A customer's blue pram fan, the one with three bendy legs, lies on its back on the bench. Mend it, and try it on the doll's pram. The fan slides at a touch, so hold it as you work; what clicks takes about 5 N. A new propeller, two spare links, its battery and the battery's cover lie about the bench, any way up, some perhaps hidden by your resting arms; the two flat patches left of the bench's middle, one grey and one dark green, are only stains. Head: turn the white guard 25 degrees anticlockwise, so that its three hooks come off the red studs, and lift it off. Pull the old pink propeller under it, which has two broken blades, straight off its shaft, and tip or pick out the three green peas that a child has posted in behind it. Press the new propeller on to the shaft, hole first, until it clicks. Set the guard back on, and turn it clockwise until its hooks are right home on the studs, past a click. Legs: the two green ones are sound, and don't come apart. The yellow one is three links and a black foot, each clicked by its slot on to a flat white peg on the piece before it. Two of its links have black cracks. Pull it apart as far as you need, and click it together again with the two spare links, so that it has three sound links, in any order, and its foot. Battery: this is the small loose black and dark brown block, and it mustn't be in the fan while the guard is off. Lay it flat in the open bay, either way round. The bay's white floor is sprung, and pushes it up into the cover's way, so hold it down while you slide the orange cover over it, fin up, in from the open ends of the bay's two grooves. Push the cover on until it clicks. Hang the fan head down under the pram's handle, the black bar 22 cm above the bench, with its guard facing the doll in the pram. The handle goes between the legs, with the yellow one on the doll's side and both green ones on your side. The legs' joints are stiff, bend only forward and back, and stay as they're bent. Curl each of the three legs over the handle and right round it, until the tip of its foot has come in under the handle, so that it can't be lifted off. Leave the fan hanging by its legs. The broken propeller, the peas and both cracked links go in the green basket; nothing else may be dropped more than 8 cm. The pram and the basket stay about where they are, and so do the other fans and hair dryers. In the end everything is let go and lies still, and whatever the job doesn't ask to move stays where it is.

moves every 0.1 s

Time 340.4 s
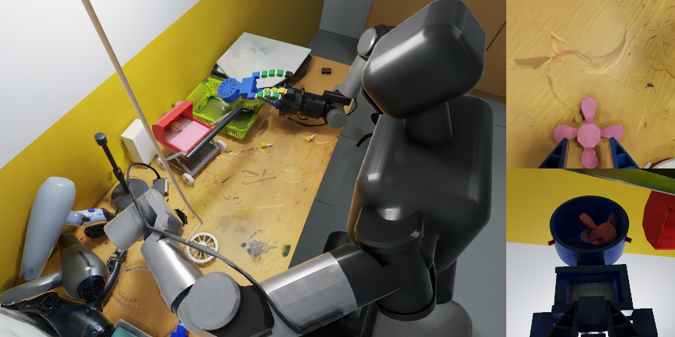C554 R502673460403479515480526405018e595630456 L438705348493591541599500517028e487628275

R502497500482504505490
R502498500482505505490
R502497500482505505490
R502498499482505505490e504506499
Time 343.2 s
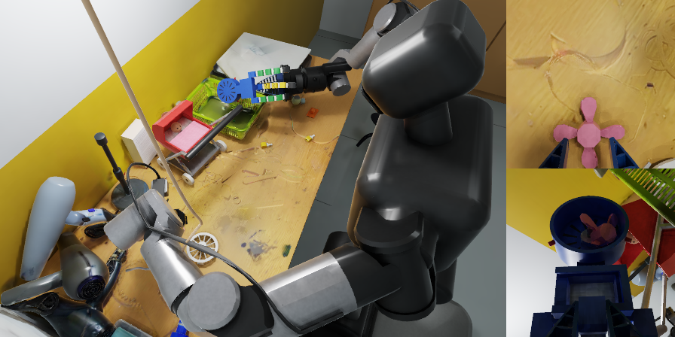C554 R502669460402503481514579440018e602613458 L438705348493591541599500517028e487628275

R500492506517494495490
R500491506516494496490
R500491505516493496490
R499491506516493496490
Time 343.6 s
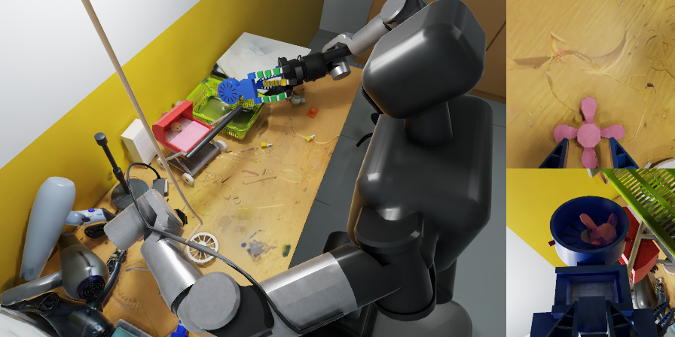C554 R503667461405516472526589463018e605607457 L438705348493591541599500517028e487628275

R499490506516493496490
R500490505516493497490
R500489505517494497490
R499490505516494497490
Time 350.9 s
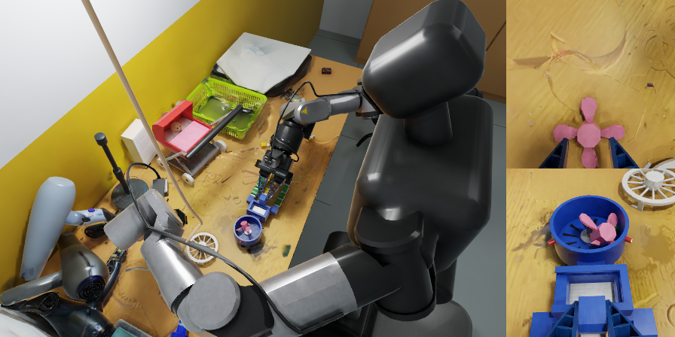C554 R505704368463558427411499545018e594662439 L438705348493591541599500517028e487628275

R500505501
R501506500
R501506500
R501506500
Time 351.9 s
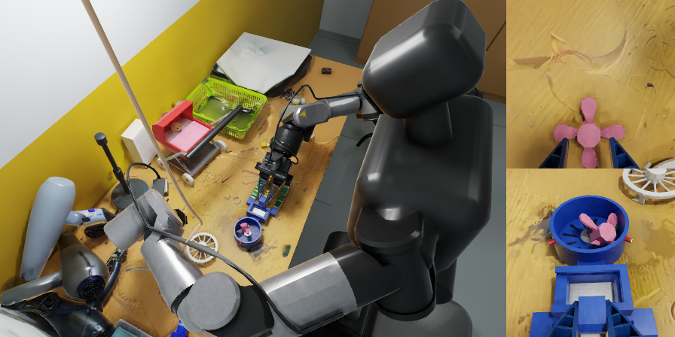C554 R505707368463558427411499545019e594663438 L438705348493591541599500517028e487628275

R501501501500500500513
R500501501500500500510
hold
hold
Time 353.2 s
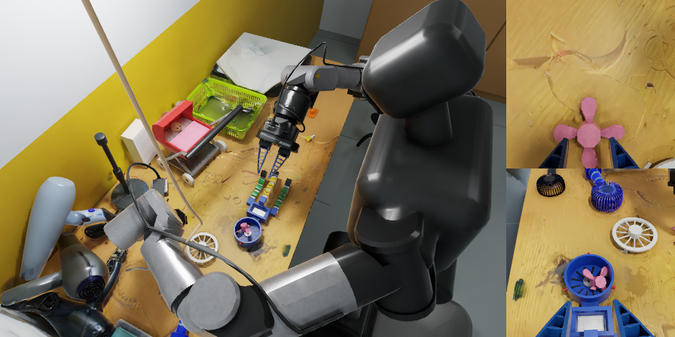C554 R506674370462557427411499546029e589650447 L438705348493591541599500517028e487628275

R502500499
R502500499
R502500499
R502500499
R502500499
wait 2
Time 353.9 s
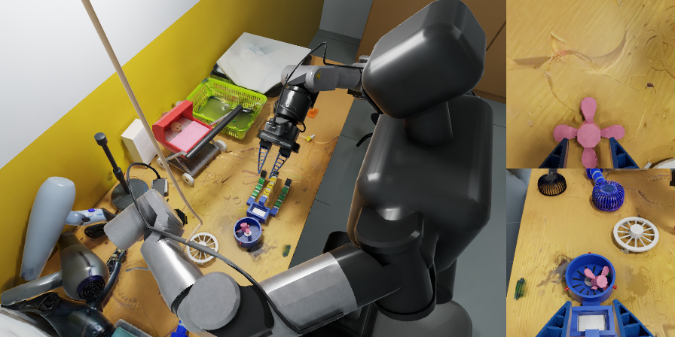C554 R506674370463558427411499545029e589650447 L438705348493591541599500517028e487628275

R499501497e497500499
R496504490501496500500e487501496
R491507479502491500500e472501491
R487513471504487500500e459499486
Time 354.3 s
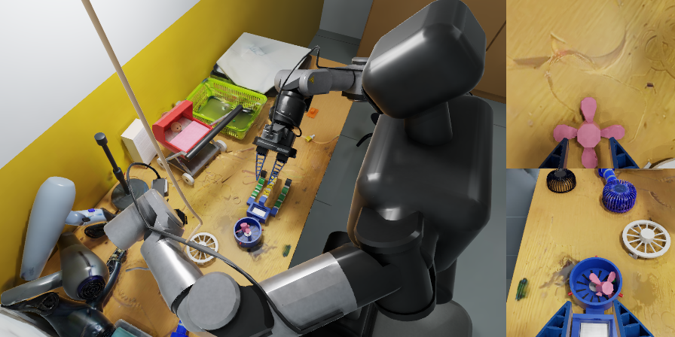C554 R505676364470560426407498537029e581649445 L438705348493591541599500517028e487628275

R487517463507483500500e449495480
R489523457511480500500e442489474
R492527456516477501500e439481467
R496532461520475501500e439474460
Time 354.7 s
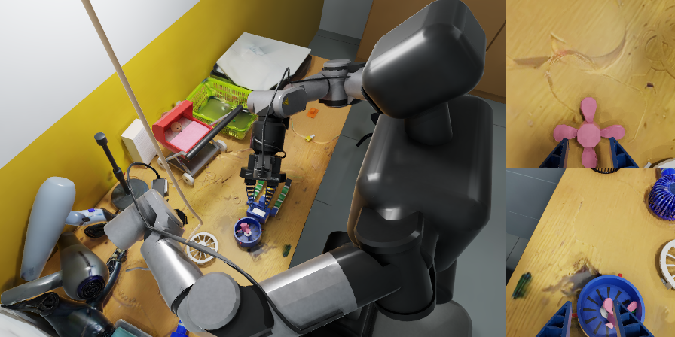C554 R502687347492573432400494505029e559644433 L438705348493591541599500517028e487628275

R496534471524474502500e443468455
R495535484528475504500e450464451
R490531498530477506500e459462449
R486525510530479506500e469463450
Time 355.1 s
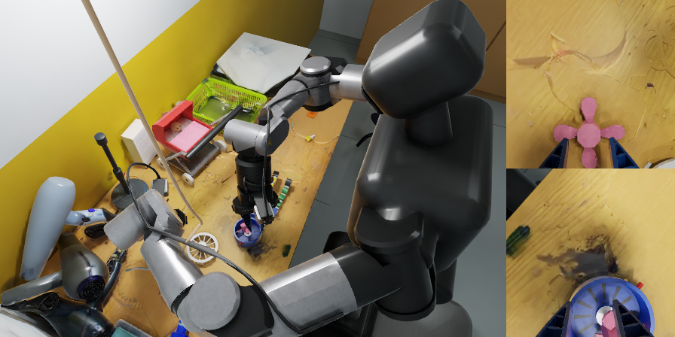C554 R500701343506594466406494467029e540631414 L438705348493591541599500517028e487628275

R481516518528483507500e478467454
R479508521524487507500e486473461
R481502519518491506500e492480470
R487499512511495504500e496488481
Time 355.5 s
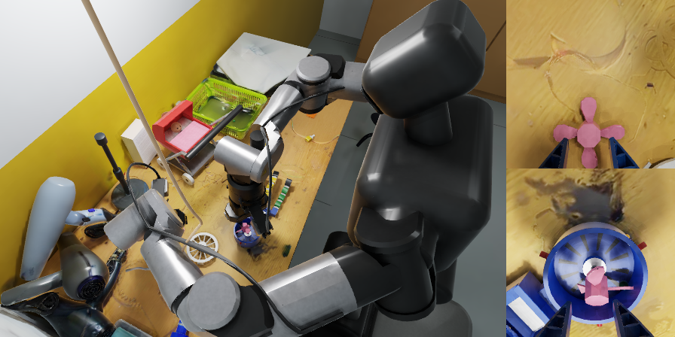C554 R493704350501600497414500449029e534621400 L438705348493591541599500517028e487628275

R494499505505498501500e498495491
R498500501
hold
hold
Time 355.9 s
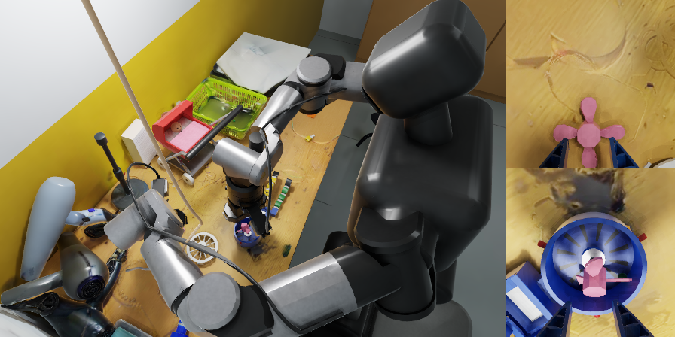C554 R492704351501600500414501448029e534620398 L438705348493591541599500517028e487628275

hold
R499503500
R499506500
R499508500
R499507500e499492497
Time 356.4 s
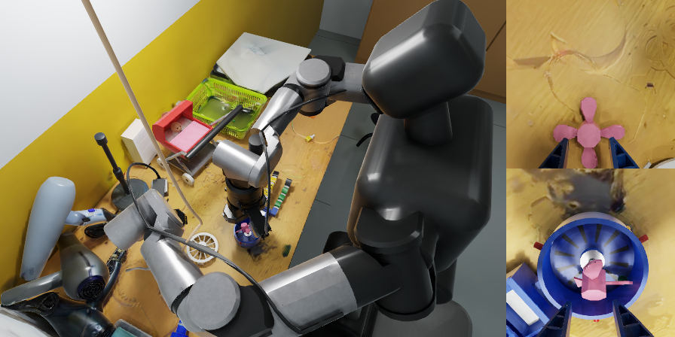C554 R492706351501600499414501449029e534620397 L438705348493591541599500517028e487628275

R499507499e499490496
R496504502
R499504501
R499505500
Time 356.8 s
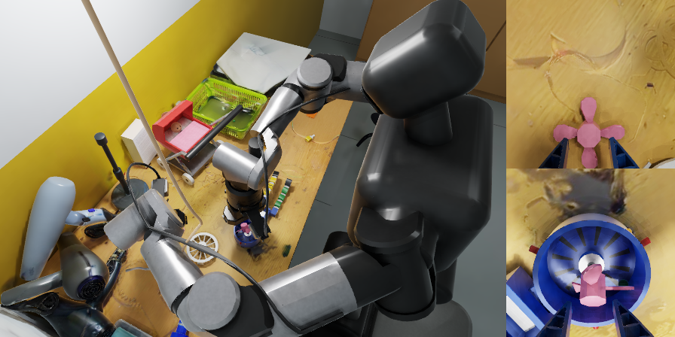C554 R492708351501600500414501448029e534618396 L438705348493591541599500517028e487628275

R499505500
R500505500e500496498
R500505500e500495498
R498504501
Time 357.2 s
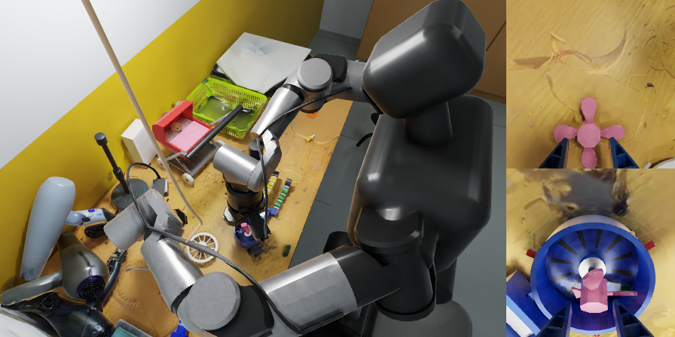C554 R492710351501600500414501449029e533618395 L438705348493591541599500517028e487628275

R499503500
R500503499
R500505499
R500506500
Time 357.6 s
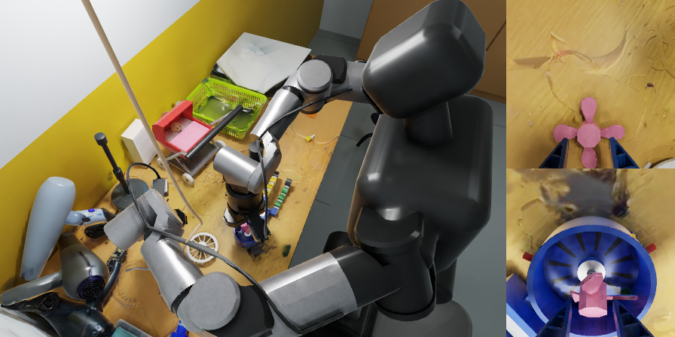C554 R492711351501600500414501448029e533618395 L438705348493591541599500517028e487628275

R499504500
R499502500500500500470
R500501500500500501470
R500501500500500500481
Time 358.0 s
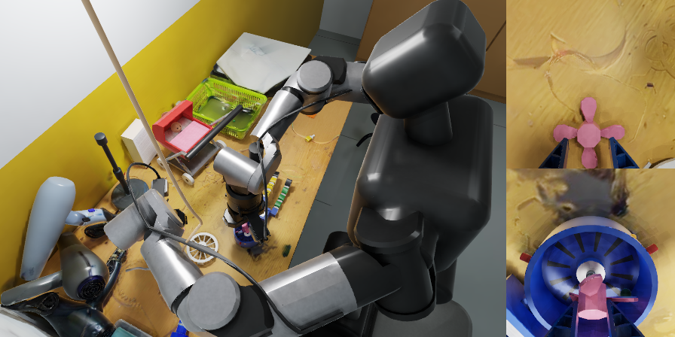C554 R491712351500600500414500449020e533619395 L438705348493591541599500517028e487628275

R500501500500500500481
R500501500500500500481
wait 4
R502500502
R504499504
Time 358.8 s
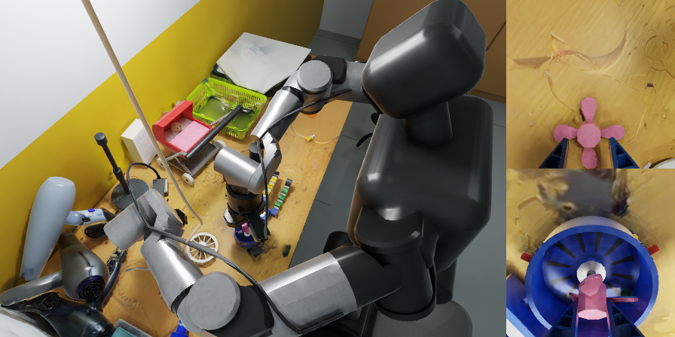C554 R492712351500600500414500448020e534618395 L438705348493591541599500517028e487628275

R504497504
R502494502
R502492501
R502492501
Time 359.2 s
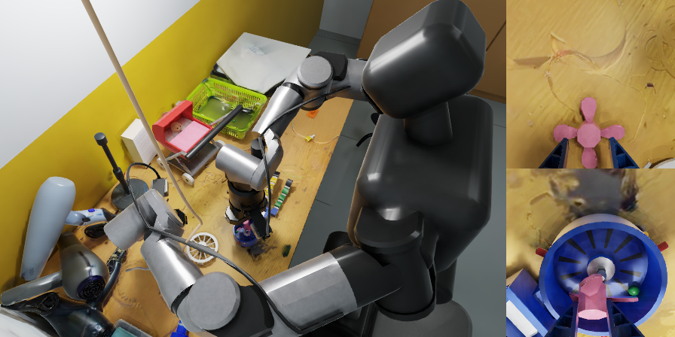C554 R493710352500600500414501448020e534616397 L438705348493591541599500517028e487628275

R502471499
R502449498
R499463497
R499487498e501487500
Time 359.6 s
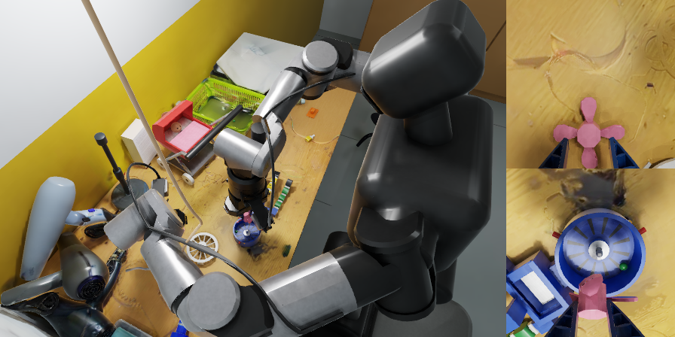C554 R493698352501600500414501449020e534609399 L438705348493591541599500517028e487628275

R501498499e501493499
hold
hold
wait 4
R501500500497502500490e501502506
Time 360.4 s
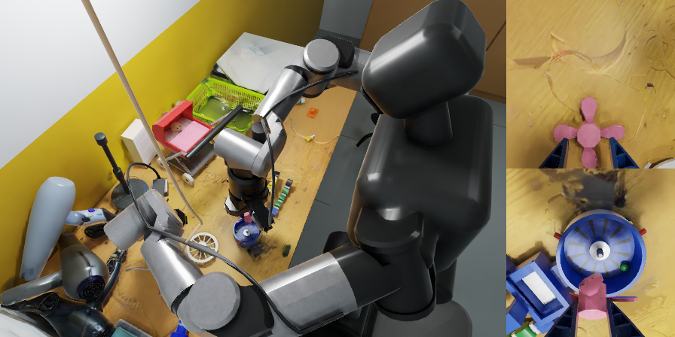C554 R493697352500600499414500449020e535609400 L438705348493591541599500517028e487628275

R502500499492507499490e503507518
R503499500486514497490e506515532
R502496504481521496490e512522546
R499493512477528496490e521528557
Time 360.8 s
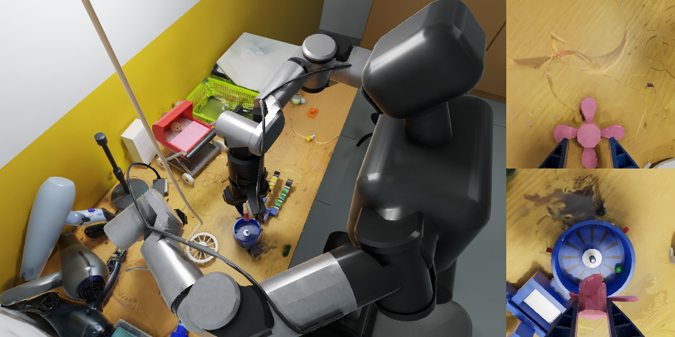C554 R493695353500597477404494472020e539614414 L438705348493591541599500517028e487628275

R496490524476533497490e532533563
R494489539477536497490e544534565
R495489553478538498490e555532561
R499491567482539499490e564527556
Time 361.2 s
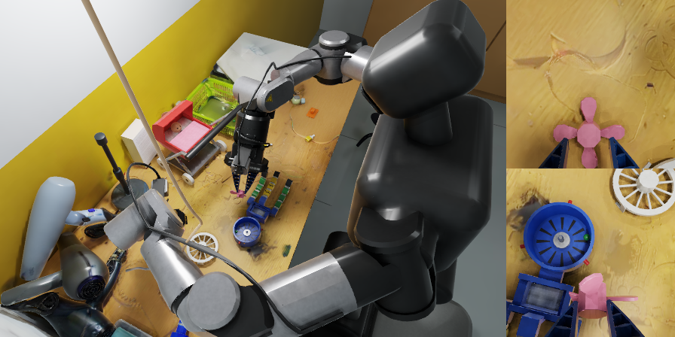C554 R490690371482586451404496528020e557626439 L438705348493591541599500517028e487628275

R505493575487537499490e568520546
R511494576491534499490e567511536
R516495570494529499490e562504526
R518497559497523499490e552499518
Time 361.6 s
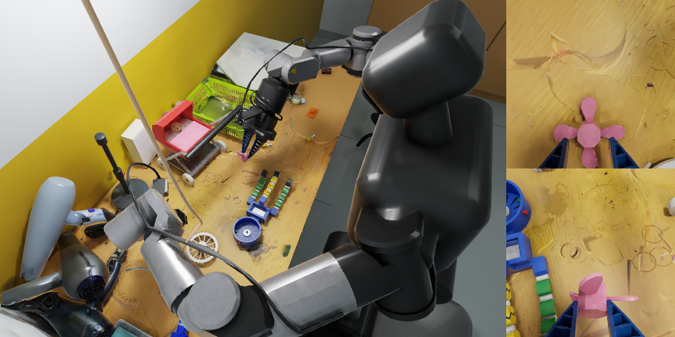C554 R494686401460580455427502569020e582630453 L438705348493591541599500517028e487628275

R516498543499517500490e539496511
R511499525500510500490e524496506
R506500509500504500490e509499502
hold
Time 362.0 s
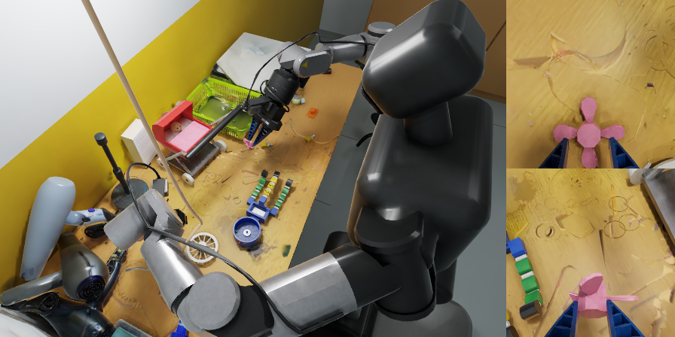C554 R497686410454580460437502577020e591629456 L438705348493591541599500517028e487628275

hold
hold
hold
R492501510499505502490e502503500
R473501538497518507490e508509499
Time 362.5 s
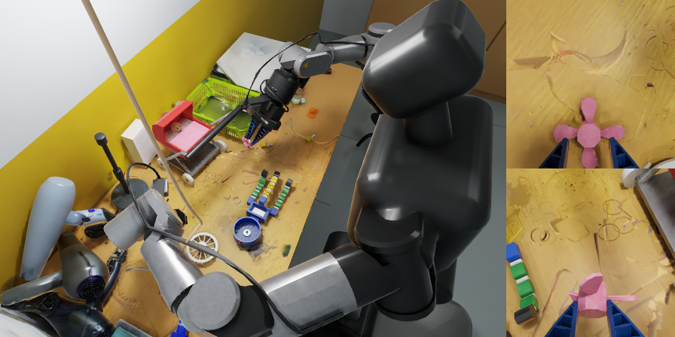C554 R494685413449577463442501582020e593630455 L438705348493591541599500517028e487628275

R459503576495532512490e516515499
R462506604494539515490e521518498
R479508615495539515490e524517497
R496508604497532512490e522514496
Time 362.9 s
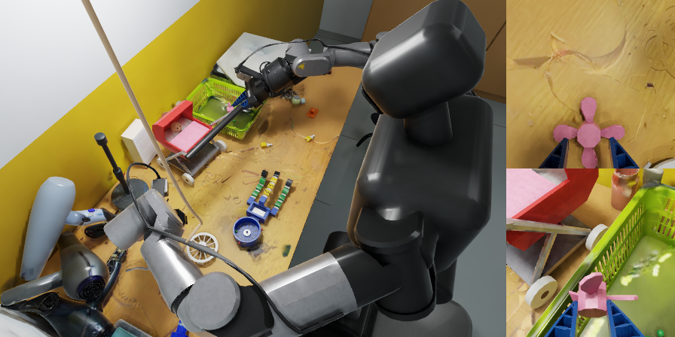C554 R480685454421561493491500600020e600636455 L438705348493591541599500517028e487628275

R505507569499520507490e515509497
R505505529500509503490e507505498
R502503506
R500502500
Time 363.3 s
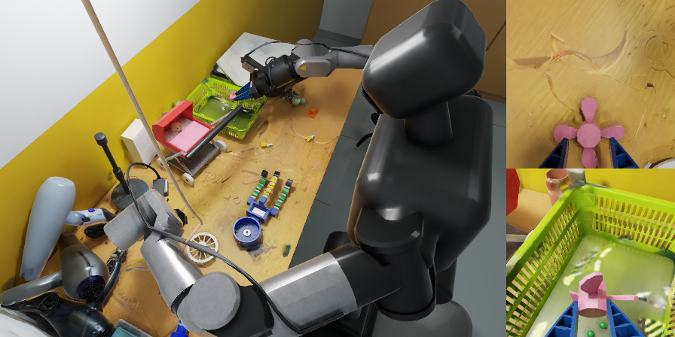C554 R482687467418557503504499600020e604638454 L438705348493591541599500517028e487628275

R499501498
hold
hold
R500500499499500500517
R500500499499500500517
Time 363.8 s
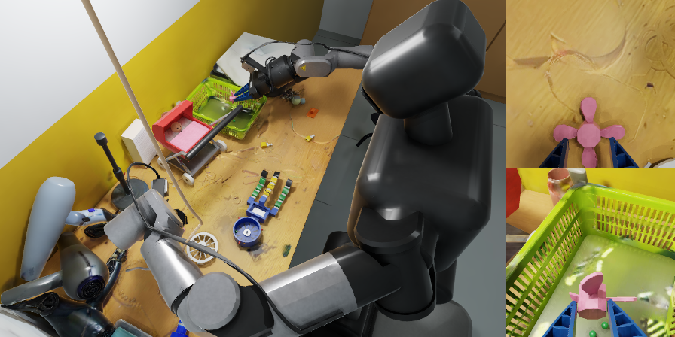C554 R482687466418557503504500600028e604638454 L438705348493591541599500517028e487628275

R500500500500500500513
hold
hold
hold
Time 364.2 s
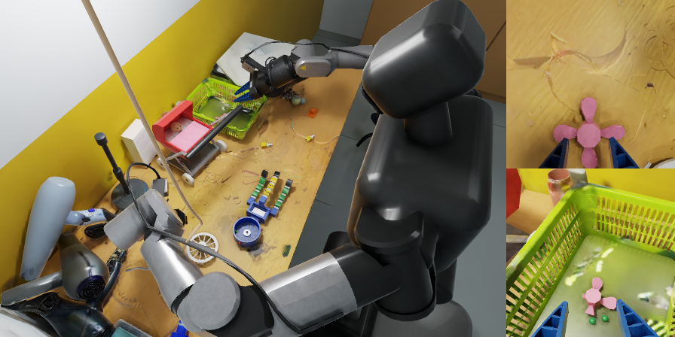C554 R482687467418557503504500600035e604638454 L438705348493591541599500517028e487628275

hold
hold
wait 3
R500502486500495499500e500500500
R503504450500485497500e501499500
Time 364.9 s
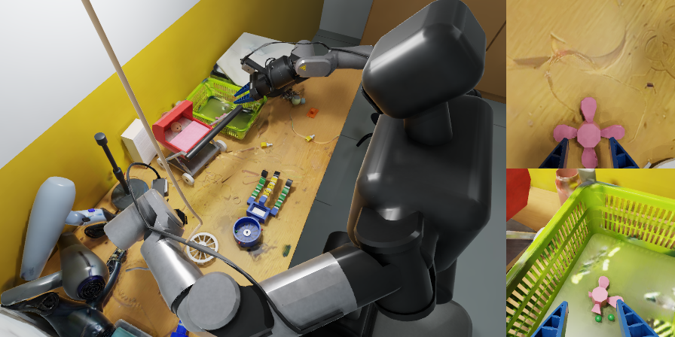C554 R482687461418558498497500600035e604638454 L438704348493591541599500517028e487628275

R510504408500473496500e502499500
R523503383501464496500e503498501
R536502380500463497500e503498501
R541499398499467498500e503498501
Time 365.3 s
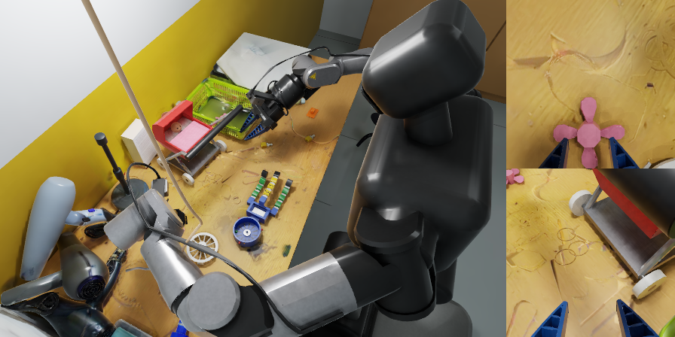C554 R493688415432561460450501587035e604638454 L438705348493591541599500517028e487628275

R532498435499478498500e502498500
R514499476500492499500e501499500
R503500496
hold
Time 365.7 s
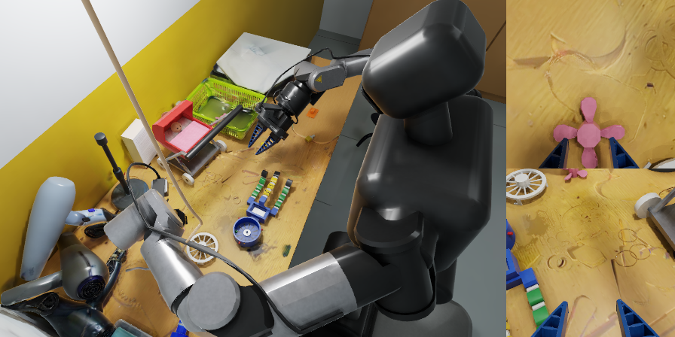C554 R498688404438562451439502579035e605638454 L438705348493591541599500517028e487628275

hold
hold
R502504494500497500500e499503499
R506514478499491500500e494512496
R511524458499484500500e488523491
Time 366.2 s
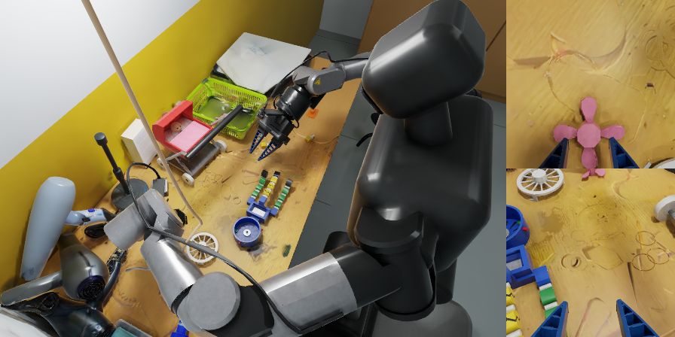C554 R500691397443561445431501573035e603641453 L438705348493591541599500517028e487628275

R516529446498479501500e484529487
R518525441497478502500e483530485
R517520448497481502500e485525486
R511511465497487502500e489516490
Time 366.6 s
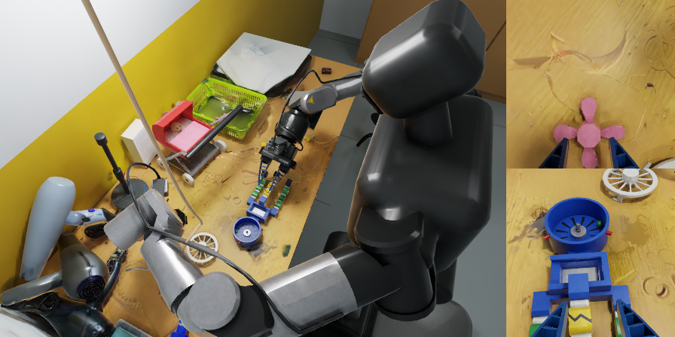C554 R508700375460557429413500549035e598651448 L438705348493591541599500517028e487628275

R503505487499495500500e495506496
R499502499
R498501501
R499502501
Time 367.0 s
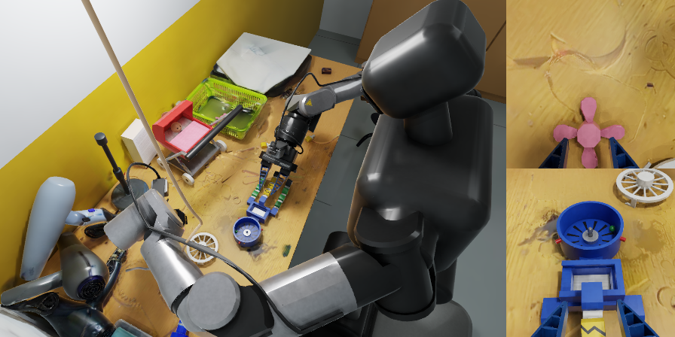C554 R508701373461557428412500547035e596652447 L438705348493591541599500517028e487628275

R499502501
R499502502
R499502502
hold
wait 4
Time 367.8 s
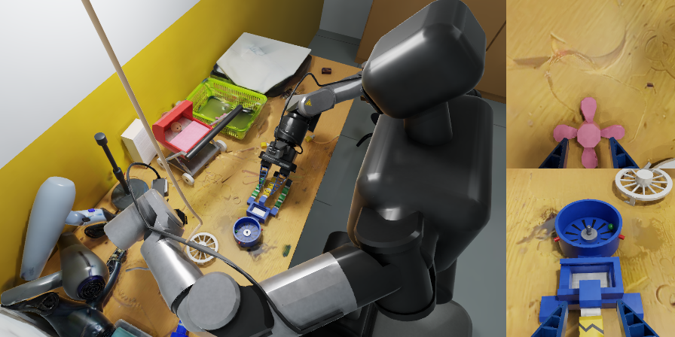C554 R508701374461557428412500547035e596653447 L438705348493591541599500517028e487628275

hold
R499503497
R498505496
R498505496
R498505496
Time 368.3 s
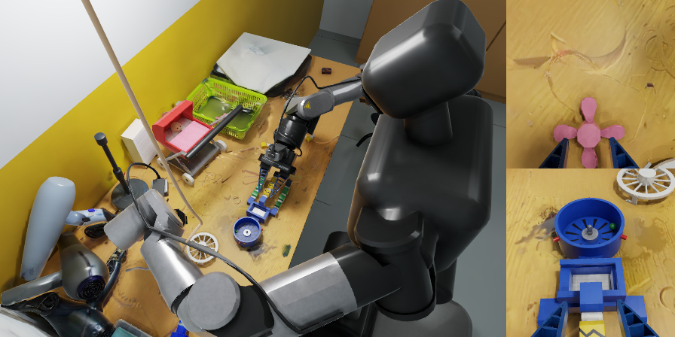C554 R508703372462557428412500547035e595654446 L438705348493591541599500517028e487628275

R498505496
R498504497
R498504498
R498504497
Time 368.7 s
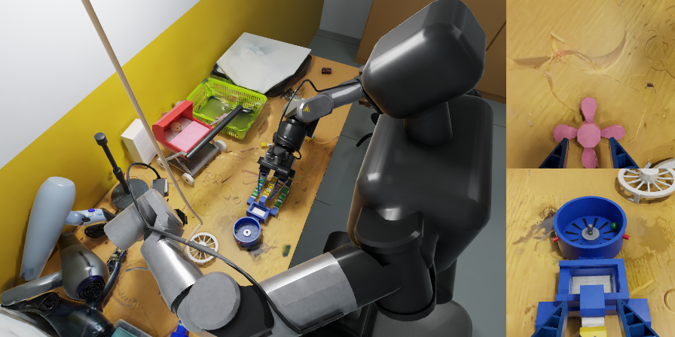C554 R507705371462557428412500547035e595655445 L438705348493591541599500517028e487628275

R498504497
R498503498
R498503498
R498503497
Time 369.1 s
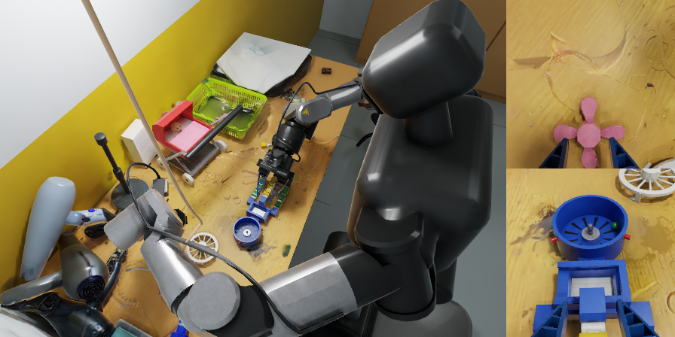C554 R506706370462557428412500547035e594656444 L438705348493591541599500517028e487628275

R498504497
R498504498
R498503498
R498503498
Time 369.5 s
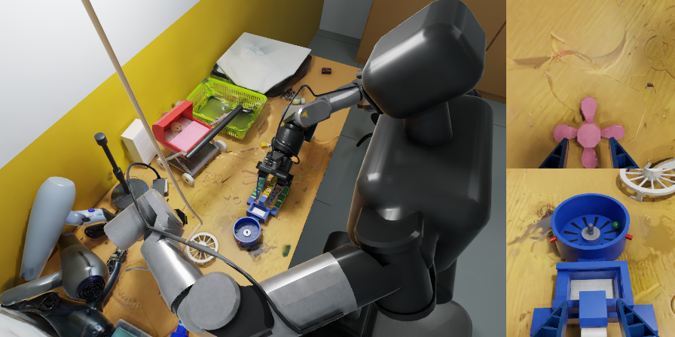C554 R506707368462557428412500547035e593657443 L438705348493591541599500517028e487628275

R499502498
R499501499500500501465
R499500500500500501465
R500501501499501500480
